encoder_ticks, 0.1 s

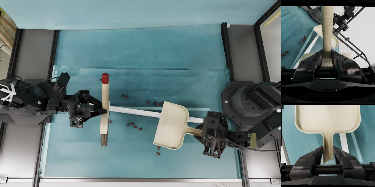R joints 47 -17 51 -38 46 87, -133 -217 109, 12 50 -85, 96 -28 -3, 25. L joints -22 -17 71 -28 -51 -23, -56 126 177, -1 -99 -12, -77 -7 64, 18. Camera -162 14 795, 25 -2 -97, 1 -100 3
2585,1858,2628,1614,2571,3042,25,1803,1857,2851,1731,1471,1782,18

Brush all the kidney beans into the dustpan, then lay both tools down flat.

2676,1923,2591,1593,2602,3136,0,1755,1935,2826,1711,1390,1861,0
